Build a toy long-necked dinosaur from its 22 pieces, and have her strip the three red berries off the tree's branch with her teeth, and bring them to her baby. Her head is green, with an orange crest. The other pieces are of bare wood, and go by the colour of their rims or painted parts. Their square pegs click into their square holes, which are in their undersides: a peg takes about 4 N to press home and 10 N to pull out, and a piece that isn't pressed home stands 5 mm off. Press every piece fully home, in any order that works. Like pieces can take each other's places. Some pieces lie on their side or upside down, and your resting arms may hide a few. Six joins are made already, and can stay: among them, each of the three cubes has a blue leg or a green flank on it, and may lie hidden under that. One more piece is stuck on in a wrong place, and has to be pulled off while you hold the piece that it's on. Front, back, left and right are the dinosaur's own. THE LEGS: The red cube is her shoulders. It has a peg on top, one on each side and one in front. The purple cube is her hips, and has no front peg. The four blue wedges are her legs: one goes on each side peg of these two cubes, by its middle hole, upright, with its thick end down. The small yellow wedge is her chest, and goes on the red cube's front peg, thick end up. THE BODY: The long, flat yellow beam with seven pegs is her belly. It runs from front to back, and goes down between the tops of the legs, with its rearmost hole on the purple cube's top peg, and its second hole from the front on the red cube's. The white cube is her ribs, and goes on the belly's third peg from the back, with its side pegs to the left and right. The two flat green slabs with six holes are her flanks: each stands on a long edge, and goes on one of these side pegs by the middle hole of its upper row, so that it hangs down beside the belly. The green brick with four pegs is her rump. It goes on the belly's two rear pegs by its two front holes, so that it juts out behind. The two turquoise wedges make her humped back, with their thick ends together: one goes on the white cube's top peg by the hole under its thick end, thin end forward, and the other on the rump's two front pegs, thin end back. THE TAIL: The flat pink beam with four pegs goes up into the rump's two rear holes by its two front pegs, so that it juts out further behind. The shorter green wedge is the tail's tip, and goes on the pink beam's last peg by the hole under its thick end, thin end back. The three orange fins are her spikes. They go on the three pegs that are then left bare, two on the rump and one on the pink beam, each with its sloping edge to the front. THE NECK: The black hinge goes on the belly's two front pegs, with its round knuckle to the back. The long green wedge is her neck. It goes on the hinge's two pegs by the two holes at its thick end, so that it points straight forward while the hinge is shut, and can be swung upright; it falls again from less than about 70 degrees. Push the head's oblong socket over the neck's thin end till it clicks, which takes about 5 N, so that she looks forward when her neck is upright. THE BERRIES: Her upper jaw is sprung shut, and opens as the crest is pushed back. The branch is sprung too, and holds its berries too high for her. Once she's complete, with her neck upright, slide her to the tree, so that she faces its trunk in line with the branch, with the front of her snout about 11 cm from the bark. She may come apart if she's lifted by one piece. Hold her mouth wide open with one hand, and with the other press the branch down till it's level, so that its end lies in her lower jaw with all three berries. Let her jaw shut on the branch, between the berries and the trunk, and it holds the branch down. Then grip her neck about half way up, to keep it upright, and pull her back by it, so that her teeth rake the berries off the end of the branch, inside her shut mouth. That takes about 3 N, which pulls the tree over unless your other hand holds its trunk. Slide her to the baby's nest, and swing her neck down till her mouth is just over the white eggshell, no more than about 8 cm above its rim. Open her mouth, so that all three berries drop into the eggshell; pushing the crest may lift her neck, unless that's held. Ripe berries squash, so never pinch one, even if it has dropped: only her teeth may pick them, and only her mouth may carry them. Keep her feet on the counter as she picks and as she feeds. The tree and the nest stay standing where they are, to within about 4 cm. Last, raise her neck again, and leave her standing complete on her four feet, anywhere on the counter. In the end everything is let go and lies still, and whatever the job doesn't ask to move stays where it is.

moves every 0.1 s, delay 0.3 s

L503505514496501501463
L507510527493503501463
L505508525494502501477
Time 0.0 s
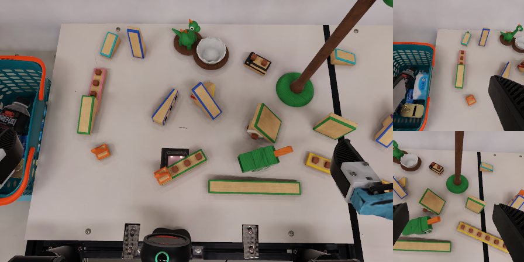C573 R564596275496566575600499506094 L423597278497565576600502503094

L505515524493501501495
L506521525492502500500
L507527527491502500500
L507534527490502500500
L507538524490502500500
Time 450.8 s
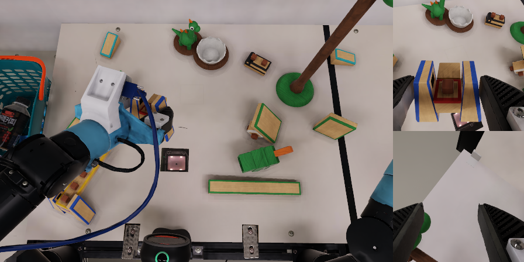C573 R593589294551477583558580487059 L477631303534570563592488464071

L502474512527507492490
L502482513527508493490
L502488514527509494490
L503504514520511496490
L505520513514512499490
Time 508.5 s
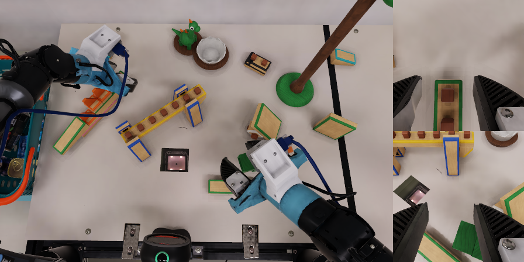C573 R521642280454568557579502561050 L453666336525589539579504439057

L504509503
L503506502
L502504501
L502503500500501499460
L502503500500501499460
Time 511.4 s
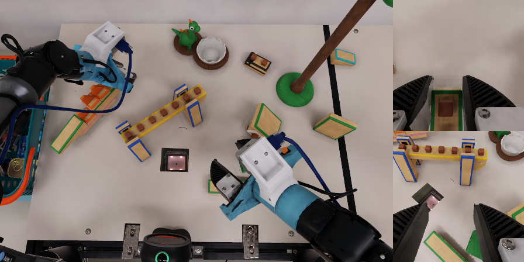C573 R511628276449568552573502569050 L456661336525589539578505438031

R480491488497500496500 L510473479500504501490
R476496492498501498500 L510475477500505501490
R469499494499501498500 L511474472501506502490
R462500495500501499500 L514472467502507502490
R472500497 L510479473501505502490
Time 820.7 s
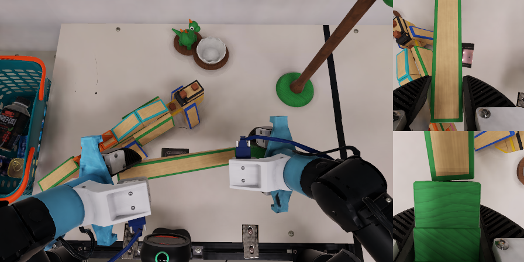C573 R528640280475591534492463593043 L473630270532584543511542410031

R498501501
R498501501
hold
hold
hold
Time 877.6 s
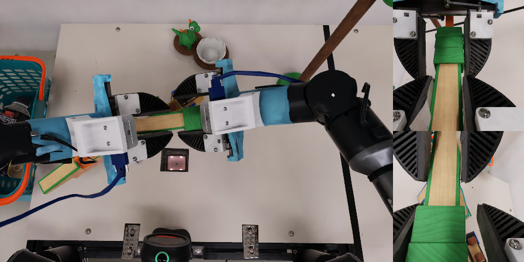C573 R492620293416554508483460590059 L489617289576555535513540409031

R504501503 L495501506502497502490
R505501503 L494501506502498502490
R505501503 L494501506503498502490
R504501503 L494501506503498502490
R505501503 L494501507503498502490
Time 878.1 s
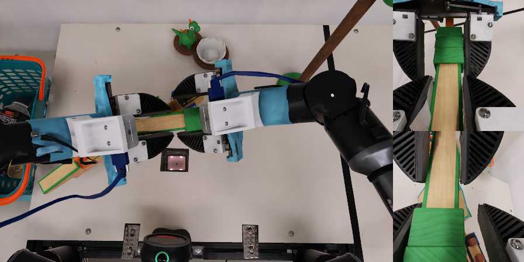C573 R492620293416554508483460590059 L489617288576555535513539409031

R505501503 L494501506503498502490
R504501503 L494501506503498502490
R504501503 L494501507503498502490
R505501503 L494501506503498502490
R505501503 L494501506503498502490
R504501503 L494501507503498502490
R504501503 L494501507503498502490
R504501503 L494501506503498502490
R505501503 L494501507503498502490
R513496502 L494501507503498502490
R520491500 L494501507503498502490
R531484498503505499500 L494501507503498502490
R538477497506508498500 L494502507503498502490
R544474496508512498500 L495502505503498502490
R548473495508514498500 L495502504
R535483496505510498500 L496503503
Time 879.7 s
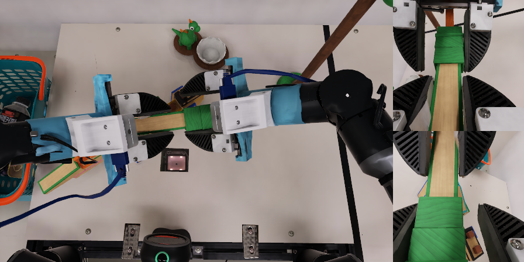C573 R498616293417554513487458590059 L489616289576555535513540409031

R520493498502506498500 L496503502
R509501498 L496502502
R506503497 L497502502
R506503498 L497502502
R505502498 L497502502
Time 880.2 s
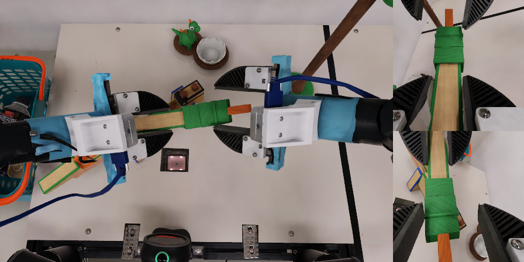C573 R509608293419553527496451587060 L488616289575555536513541410031

R505502498 L497502502
R505502498 L497502502
R505502498 L497502502
R505502498 L497502502
R505502498 L497501502
R503502498 L498500503
R501501498 L498499503
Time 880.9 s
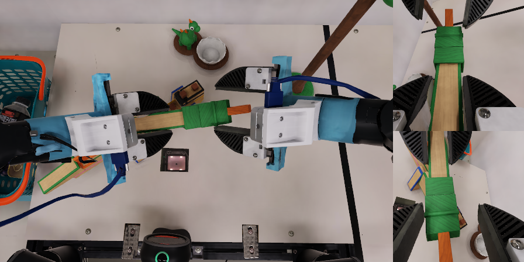C573 R509608293420554527497451587060 L488617289575555536513541410031

R501501498 L498499502
R501501498 L499499502
L499499502
L498498502
L499498502
L499498502
L499498502
L499498502
L499498502
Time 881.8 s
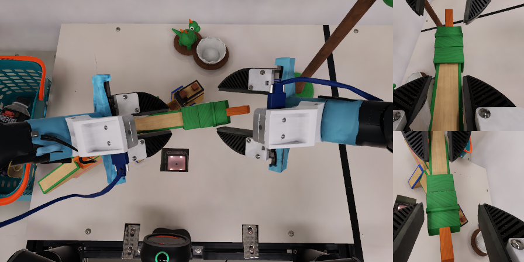C573 R510609292420554527497452587060 L488617289575556536513541410031

L499498502
hold
hold
hold
R499485504503500502500 L510506502502503499490
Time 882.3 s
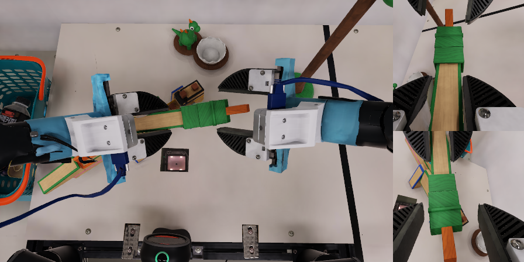C573 R510609292420554527497452587060 L488617290575555537513542410031

R499470508506501503500 L522512504505506498490
R498465509507501504500 L525515504505507498490
R498460510508502505500 L530521502502506500490
R497457510508502506500 L533524499500505501490
R497452511508502506500 L536527497499505502490
R497462508506502505500 L527522497499504501490
R499463509506502505500 L527521496498504502490
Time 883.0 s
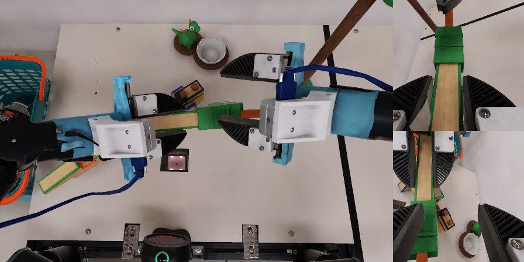C573 R510597295419549533499444583060 L497622291578553534507548412031

R500462511507503505500 L531522495498504503490
R501456513509504506500 L536524493498504504490
R501467511506503505500 L528517496498503502490
R507475511506506504500 L529515496498502502490
R514480511507508502500 L533516495497502503490
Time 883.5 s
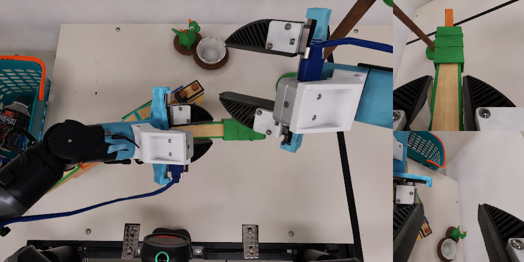C573 R510581297417540540504434575060 L510632288577557529499547412031

R519479511509511502500 L539518493497503504490
R515480508509509501500 L528514494498502503490
R516499502505508498500 L515509497
R519519497500508496500 L505503500
R523532495498508494500 L503500502
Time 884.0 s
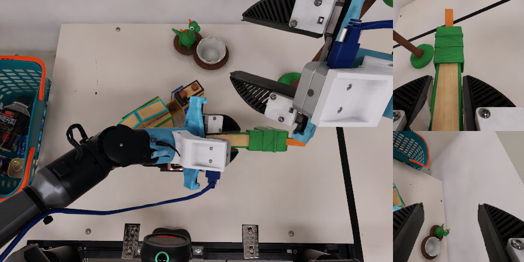C573 R515573300420534550512428568060 L522640285576561524493544410031

R518525498498507495500 L503500501
R516525497498506494500 L503500501
R516529495496506493500 L502500501
R518535493495507492500 L502500500
R514526496496505494500 L502501500
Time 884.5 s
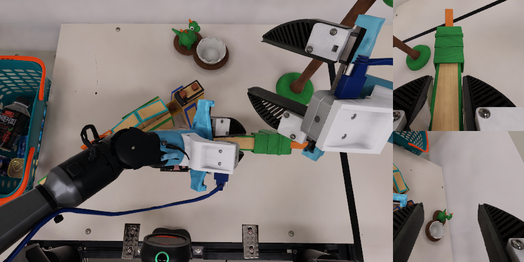C573 R521583296427541554512429569060 L523640285575561524493544410031

R514527496495505495500 L502501500
R515530495493506494500 L502501500
R516536492492506493500 L502501500
R513528494493505494500 L502501500
R512529494493504494500 L502500500
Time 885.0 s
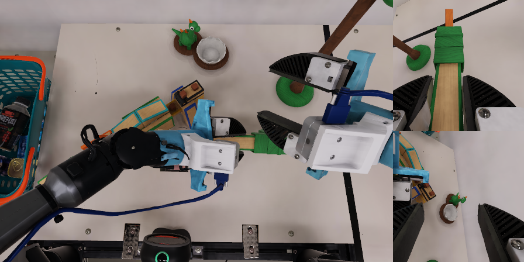C573 R527596292435553554509434574060 L523640285575561524493544410031

R513532493492505494500
R514537490490505492500
R511528493493504494500
R511528493492504493500
R510530492491503493500
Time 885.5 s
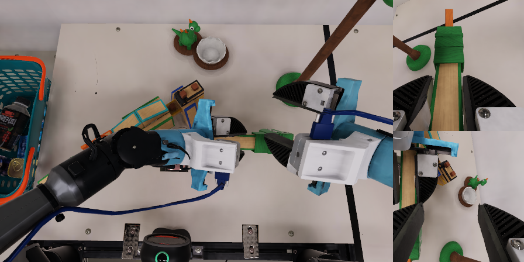C573 R533612287445567550506444583060 L523640286575561524493544410031

R510532492490503493500
R509526494493503494500
R505522497494503495500
R503520500496502496500
R502517503497502497500
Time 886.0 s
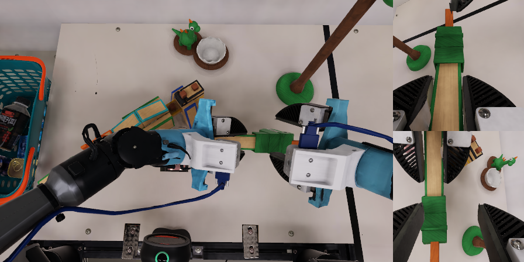C573 R537623283453577542504454589060 L523640286575561524493544410031

R501516504497502498500
R501513505498502498500
R501512505498502498500
R501511505498502498500
R500511505498502499500
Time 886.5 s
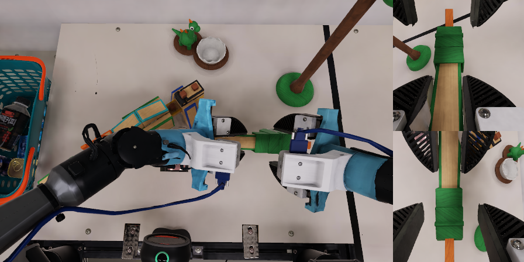C573 R537629281457582538503459591060 L523640286575561524493544410031

R500511505498502499500
R500509505
R500506505
R500504505
R500503506
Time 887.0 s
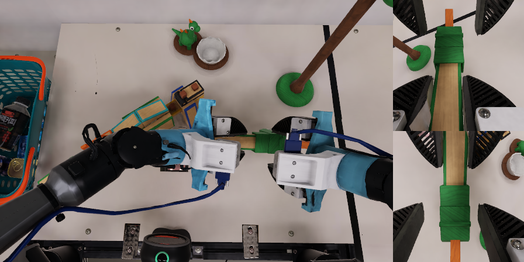C573 R538633281459584537503461592060 L523640286575561524493544410031

R499502506
R499502506
R500502505
R500501505
R500502505
R500502505
R500502505
R500501505
R499502505
R499501505
R496508510
R493514513
R491517514
R492516513
R494511511
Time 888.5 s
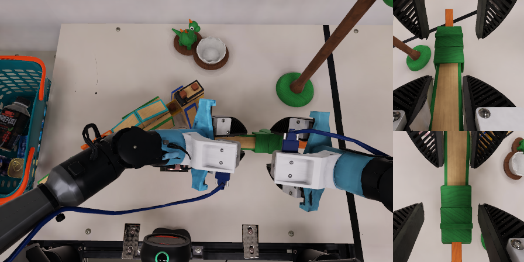C573 R537635282459584536503462592060 L523640286575561524493544410031

R495509510
R495508509
R495509509
R495509509
R495509509
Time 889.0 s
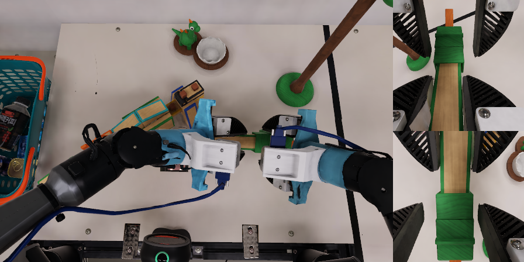C573 R534640285460584536503462592060 L523640286575561524493544410031

R495508508
R496505507
R497503506
R497501505501501501460
R497501505501501501460
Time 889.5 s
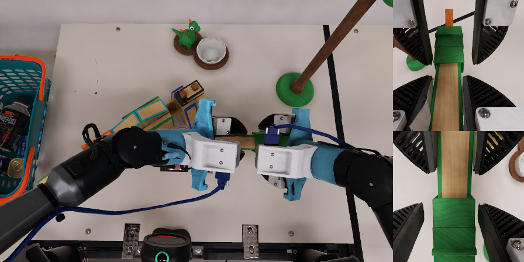C573 R533643286460584536503462592060 L523640286575561524493544410031

R497501505501500501460
R497501504500500501460
R497501504500500501460
R497501504500500501460
R497501503
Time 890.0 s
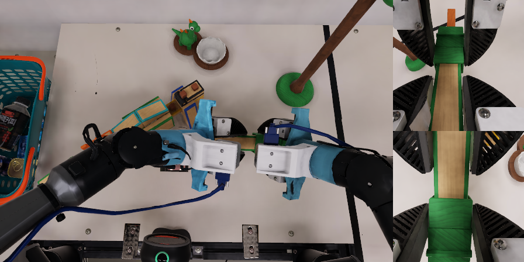C573 R533643286460584537503461592041 L523640285575562524493543410031

R497501503
R496501503
R496501503
R497501503
R497501504
R497501504
R496501503
R497501503
R497501503
R497501503
R496501503
R496501503
R497501503 L500500500500500500517
R497501504 L500500500500500500517
R497501504 L500500501500500500514
R497500504 L499502500
R496499504 L499503499
R496498504 L499504499
R497498505 L499504499
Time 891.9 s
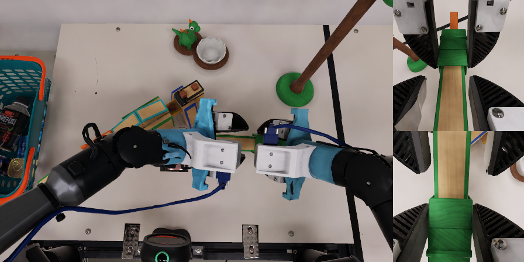C573 R533643286460584536503462592041 L524639286576561524493544411047

R497498505 L499504499
R497498505 L499504499
R496498505 L499504499
R496498504 L499503499
R497498504 L499503499
R497498505 L499503499
R497498505 L499503499
R497498505 L499503499
R496498505 L499503499
R496498505 L499503499
R497498504 L499503499
R497498505 L499503499
R497498505 L499503499
R496498505 L489495497
R496498504 L478488494
R497498505 L469480492499499503500
R497498505 L465475491500499505500
R497498505 L466477491500499506500
R497498504 L465477491500498509500
R497498504 L464475492501496512500
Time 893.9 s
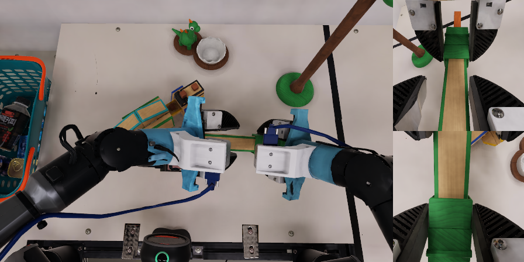C573 R533643286460584536503462592041 L516634285574562526495544410047

R497498505 L463475493501494513500
R497498505 L460477494501493517500
R497498505 L461482493501493518500
R497498505 L469488495501494515500
R497498505 L471494497501493515500
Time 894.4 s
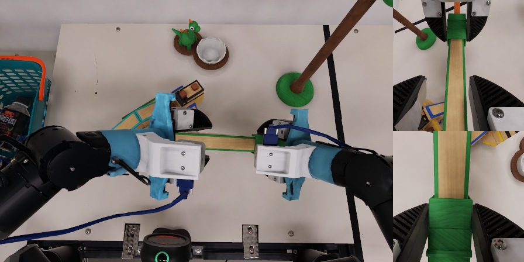C573 R533644286460584536502462592041 L502624282562572530493544410047

R497498504 L473498499501493515500
R498497504 L475499500501494514500
R499497504 L481502503502495512500
R499497504 L487506504502496509500
R499497504 L492507505501497507500
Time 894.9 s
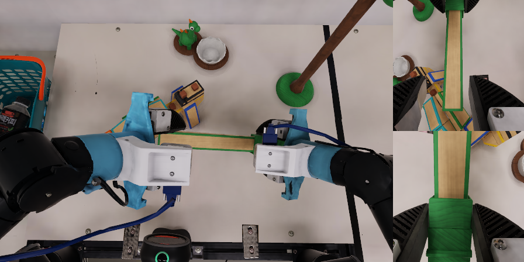C573 R533644286460584535503463593041 L490621280543583536492543410047

R500497505 L494509505501498506500
R500497504 L495510505500498506500
R499497504 L495510505500498506500
R499497504 L495511505500498506500
R499497504 L495509503500499504500
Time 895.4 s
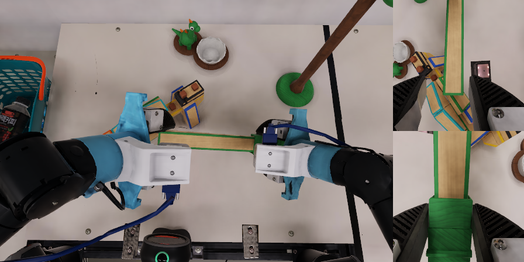C573 R533644286460584535503463593041 L487623282534585539492544411047

R500497504 L496506502500500503500
R500497504 L497505501
R500497504 L497504501
R499497504 L497504501
R499497504 L497504501
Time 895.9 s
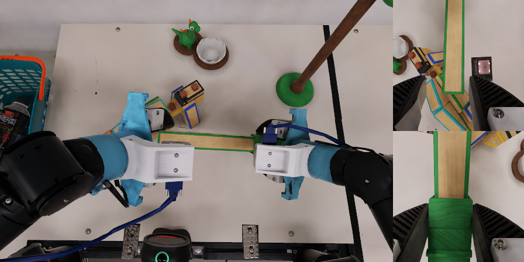C573 R533644286460584535503463593041 L486624283532586539492544411047

R500497504 L497503501
R500497503 L497503501
R499497503 L498503501
R499497503 L498503501
R499497503 L498503501
R500497503 L498503501
R500497503 L498503501
R499497503 L498503501
R499497503 L498503500
R500497503 L498503500
R500497503 L498502501
R499497503 L499502501
R499497503 L499502501
R500497503 L498502501
R500497503 L498501501
R499497503 L499502501
R499497503 L499502501
R499497503 L498501501
R500497503 L499501501
R500497503 L501511503499500501500
R499497503 L503518505
R499497503 L505521507498501500500
R500497503 L506518507
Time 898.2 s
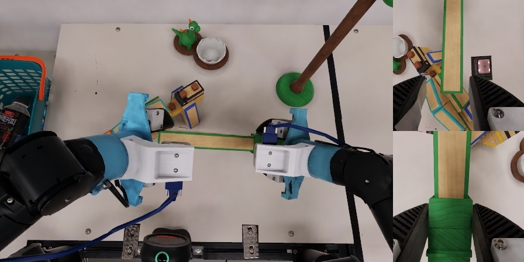C573 R533644286460584535503463593041 L486626283531587539491543410047

R500497503 L506511506
R499497503 L506509505
R499497503 L506508505
R500497503 L505508505
R500497503 L505508505
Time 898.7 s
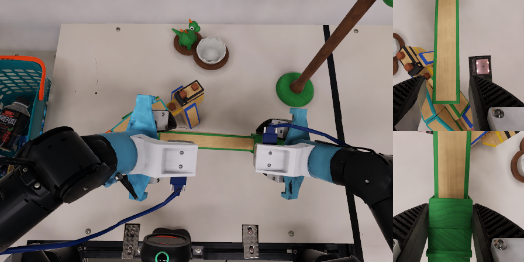C573 R533644286460584535503463593041 L487632284530588537490542410047

R499497503 L505508505
R499497503 L505508504
R499497503 L504505503
R500497503 L503503503
R500497503 L503501502500500499460
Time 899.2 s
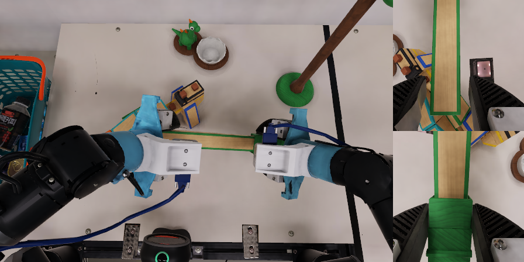C573 R533644286460584535503463593041 L488636286530588537490542410047

R499497503 L502500502500500499460
R499497503 L502500502500500499467
R499497503 L502500501500500499469
R500497503 L502500501500500499469
R500497503 L502500502500500499469
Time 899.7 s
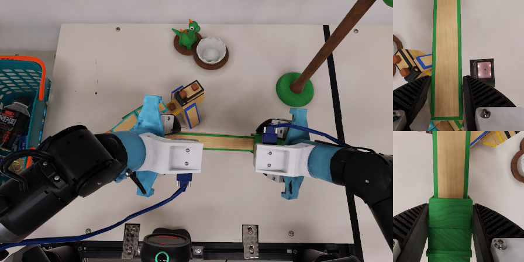C573 R533644286460584535503462593041 L488636286531588537490542410031

R500497503 L502500501
R499497503 L502500501
R499497503 L502500501
R499498503 L502500501
R500497503 L502500501
R500497503 L502500501
R500498503 L502500501
R499498503
R499498502
R500497502
R500497502
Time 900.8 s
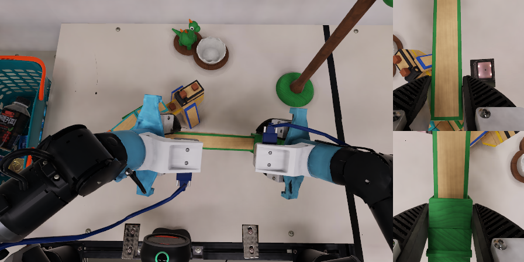C573 R533644287460584536503462593041 L488636286531588537490542410031

R499498502
R499497502
R499497502501500500517
R499497502501500500517
R499497502501500500514
L500497501
L500496501
L500496501
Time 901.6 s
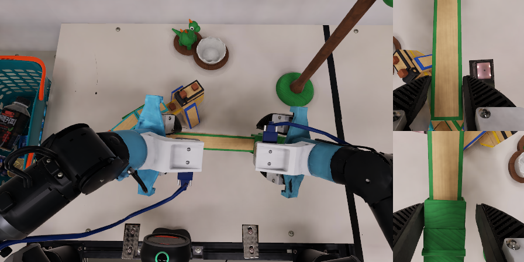C573 R533643287459584537503461592056 L489638286530588536490540409031

L500496501
L500496501
L500496501
L500496501
L500497501
L500497501
L500497501
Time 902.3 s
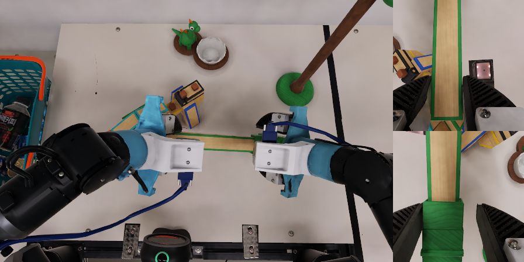C573 R533643287460584537504461592056 L489637286531588536490541409031

L499497500
L499497500
L499497500
L499497500
L500497500
L500498500
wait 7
R503494497 L492493512500499499490
R506488494 L485487524501497497490
R506487492 L485486525501497497490
R508484490 L484484526500497497490
R510484485 L481483530499495496490
R512484481496499499500 L478481536499493495490
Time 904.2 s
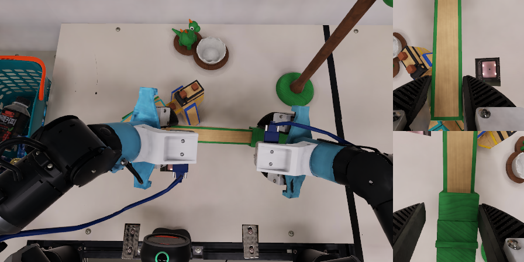C573 R534639288459582540504458591056 L486634292533586538491543410031

R508492481495498499500 L483486530499492496490
R505502482494498499500 L482485534500490495490
R502503489496499499500 L483486534499492495490
R502501495 L483488534498495495490
R501501496 L489494521497497497490
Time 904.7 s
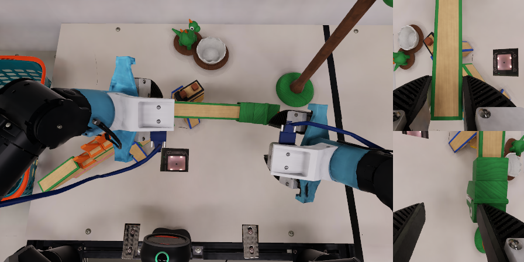C573 R537634284459583537503461592057 L478626304534584542500545410031

R500500496 L489496521497497497490
R500500496 L487496525497497496490
R500500496 L485494531497495494490
R500500496 L489496522497497496490
R500500496 L491500524496494494490
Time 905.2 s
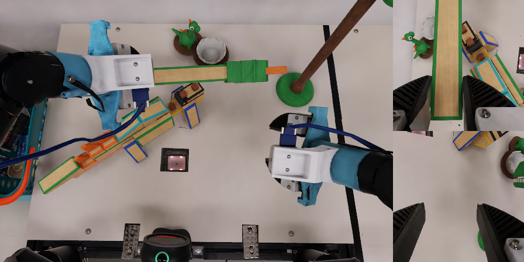C573 R537634284460584537504461592057 L473622315535582545508545411031

R500500496 L493502528495492492490
R500500497 L494503528495492491490
R500500498 L504511522494489489490
L514517515493486487490
L527520501493486487490
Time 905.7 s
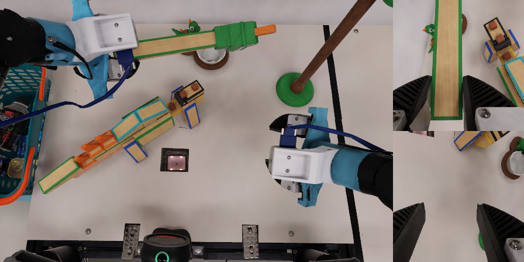C573 R537634283460584537503461592057 L468621328537580547522542412031

L534522489493487488490
L537523480493489489490
L536516476495491492490
L533510476497492493490
L529507479498493495490
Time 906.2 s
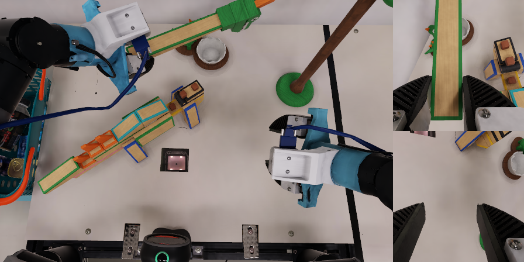C573 R537634283460584536503461592057 L477629327539579547543530415031

L521504484498494496490
L516505488499496497490
L513505490499496497490
L512505491500497498490
L510504492
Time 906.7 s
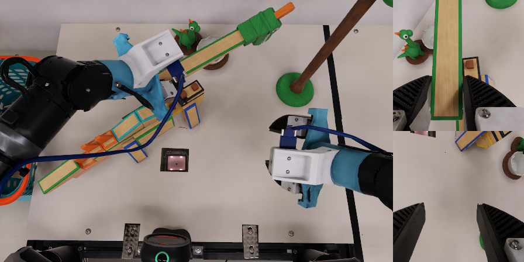C573 R537634283460584536503462592057 L490634318540578548552523418031

L508503494500498499490
L506502495
L506501496
L506501496500499499490
L506501496
